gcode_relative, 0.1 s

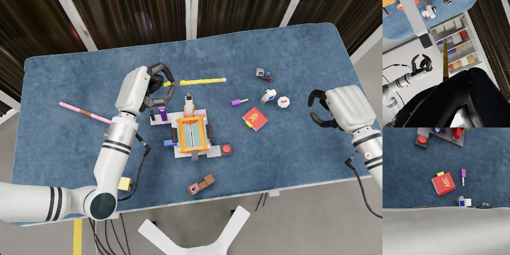R 374 -339 177, 30 54 -79, 90 11 42, 14, tips -16 99 104, -34 113 132, -30 86 77, -42 86 60, -61 81 54. L 455 7 253, 12 -97 -19, 91 3 42, 7, tips 7 96 104, 32 107 136, 31 83 84, 45 84 67, 61 81 58. Camera 147 10 760, 35 -5 -93, -14 -99 0

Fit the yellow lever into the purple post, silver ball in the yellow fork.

T1 G91 G1 X-1.7 Y-9.2 Z-0.8 A-2.2 B0.2 C-1.3 S21.4
T2 G91 G1 X6.1 Y11.3 Z-2.5 A-0.4 B2.1 C0.1 S0.0
